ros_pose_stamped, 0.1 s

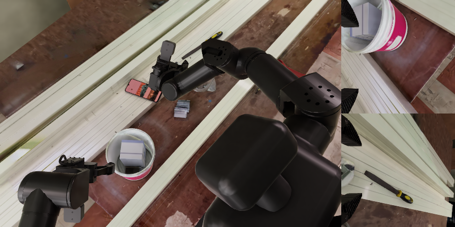R 552 -427 121, 25 -79 -56, -95 -30 0, 82. L 446 146 209, 24 -35 -91, 81 59 -1, 100. Camera 86 177 1140, 28 -33 -90, -77 -64 0
right_pose: {position: {x: 0.5523, y: -0.4267, z: 0.1207}, orientation: {x: 0.713, y: -0.523, z: 0.377, w: 0.276}}
right_gripper: {position: 0.0820}
left_pose: {position: {x: 0.4460, y: 0.1458, z: 0.2093}, orientation: {x: 0.440, y: 0.872, z: -0.102, w: 0.191}}
left_gripper: {position: 0.1003}

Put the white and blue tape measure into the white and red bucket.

right_pose: {position: {x: 0.5522, y: -0.4265, z: 0.1207}, orientation: {x: 0.713, y: -0.524, z: 0.376, w: 0.276}}
right_gripper: {position: 0.0824}
left_pose: {position: {x: 0.4617, y: 0.1802, z: 0.2172}, orientation: {x: 0.436, y: 0.874, z: -0.097, w: 0.192}}
left_gripper: {position: 0.1004}
